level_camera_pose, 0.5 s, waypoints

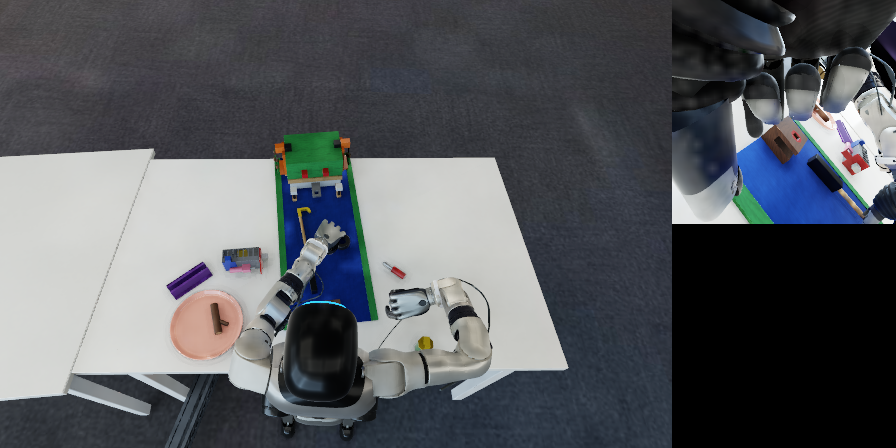R 174 1022 376, -28 82 50, 88 1 48, 36, tips -14 -73 126, -14 -122 125, -1 -83 78, 13 -85 73, 29 -88 66. L 16 1078 576, 26 96 6, 47 -18 86, 33, tips 20 67 134, 18 113 133, 19 80 82, 32 83 74, 44 86 63. Camera 1119, 2 86 51, 100 -2 0
R544756344472582550588501548036t500500500i500500500m500500500r500500500l500500500 L504769394526596506547482586033t500500500i500500500m500500500r500500500l500500500

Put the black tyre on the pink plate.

R544756344472582551588501548033 L506768395525596509549479585038t500501500i500499500
